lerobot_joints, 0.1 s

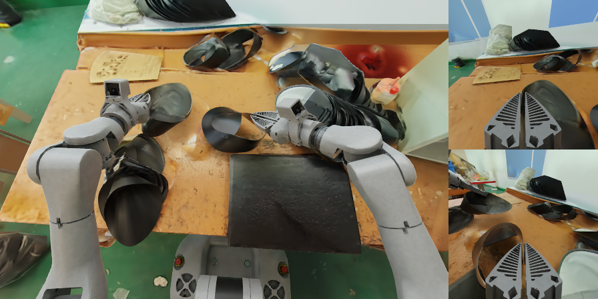R joints -27 -27 -21 -91 9 -42 39, 681 -69 104, 57 58 -58, 73 -68 3, 6. L joints 32 10 -1 -104 -4 68 1, 727 323 143, 80 11 -59, 5 -99 -11, 8. Camera 334 -4 668, 36 6 -93, 6 -100 -4
{"right_j1.pos": -27.1, "right_j2.pos": -27.0, "right_j3.pos": -20.6, "right_j4.pos": -90.9, "right_j5.pos": 9.4, "right_j6.pos": -42.4, "right_j7.pos": 38.7, "right_grip.pos": 5, "left_j1.pos": 32.0, "left_j2.pos": 10.2, "left_j3.pos": -1.1, "left_j4.pos": -103.8, "left_j5.pos": -4.3, "left_j6.pos": 68.2, "left_j7.pos": 1.3, "left_grip.pos": 7}

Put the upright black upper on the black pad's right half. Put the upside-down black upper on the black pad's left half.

{"right_j1.pos": -27.1, "right_j2.pos": -27.0, "right_j3.pos": -20.6, "right_j4.pos": -90.9, "right_j5.pos": 9.4, "right_j6.pos": -42.4, "right_j7.pos": 38.7, "right_grip.pos": 0, "left_j1.pos": 32.0, "left_j2.pos": 10.2, "left_j3.pos": -1.2, "left_j4.pos": -104.0, "left_j5.pos": -4.5, "left_j6.pos": 68.4, "left_j7.pos": 1.1, "left_grip.pos": 0}
